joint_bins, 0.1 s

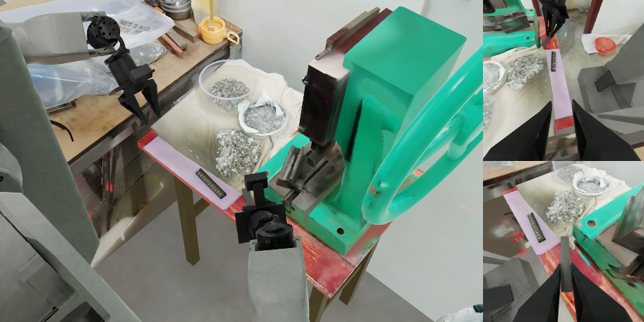R joints -7 -54 46 107 -33 -22 14, 456 -126 31, 43 64 -64, 83 -56 -1, 16. L joints 9 51 -28 -101 10 7 72, 445 182 106, -11 -76 -65, -99 14 1, 33. Camera -7 -512 1004, 45 41 -80, 69 -73 1

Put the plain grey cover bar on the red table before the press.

131 129 125 127 128 128 127 28 128 128 128 128 128 128 128 97
